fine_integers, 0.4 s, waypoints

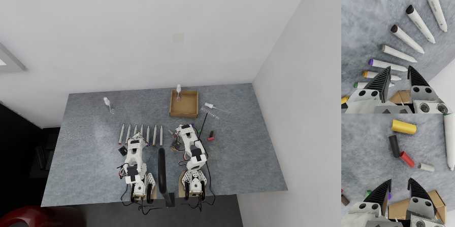R 205 -68 45, 22 4 -98, 50 85 15, 25. L 189 133 52, 48 3 -88, 73 55 41, 25. Camera -135 -18 891, 48 0 -88, -4 -100 -2
20467,-6764,4503,7873,28302,1466,2525,18877,13331,5239,12665,23794,3546,2502

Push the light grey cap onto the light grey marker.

22075,-3308,3583,-3230,30386,161,2440,19253,14152,3752,4197,27064,1301,2420
